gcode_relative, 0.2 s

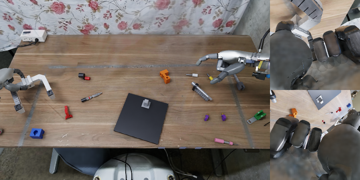R 493 -285 262, -32 66 -68, -95 -22 23, 95, tips -64 -101 238, -68 -215 238, -18 -133 139, 0 -134 138, 15 -145 126. L 582 528 95, 27 -13 -95, 84 52 17, 40, tips -64 140 220, -66 192 221, -27 150 121, -12 153 121, 8 162 108. Camera 32 1 866, 55 -1 -84, -1 -100 0

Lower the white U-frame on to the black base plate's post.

T2 G91 G1 X0.0 Y0.0 Z0.0 A0.0 B0.0 C0.0 S0.0
